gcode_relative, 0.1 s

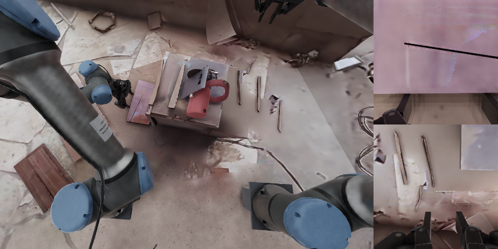R 607 -220 452, 13 -4 -99, 19 98 -1, 30. L 490 388 11, -1 -24 -97, -99 10 -1, 80. Camera 107 4 841, 29 4 -96, 6 -100 -3

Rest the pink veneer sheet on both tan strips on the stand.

T1 G91 G1 X0.0 Y0.0 Z0.0 A0.0 B0.0 C0.0 S29.7
T2 G91 G1 X0.4 Y-1.0 Z0.1 A0.0 B0.0 C-0.3 S80.6
